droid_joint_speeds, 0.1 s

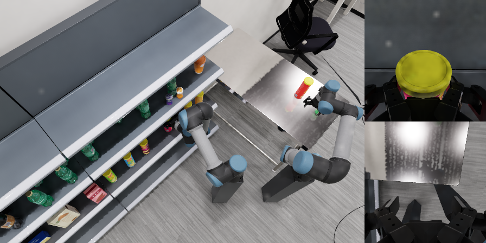R joints -204 -117 115 -88 -91 18, 326 -254 573, 1 -1 -100, -67 -74 0, 85. L joints -151 -25 114 -238 -78 -7, 478 729 178, 63 59 -50, 69 -73 0, 64. Camera -520 608 2080, 46 0 -89, -1 -100 0

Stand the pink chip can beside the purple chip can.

[0.00, 0.00, 0.00, 0.00, 0.00, 0.00, 0.00, 0.01, -0.08, 0.04, 0.06, -0.01, 0.00, 0.72]
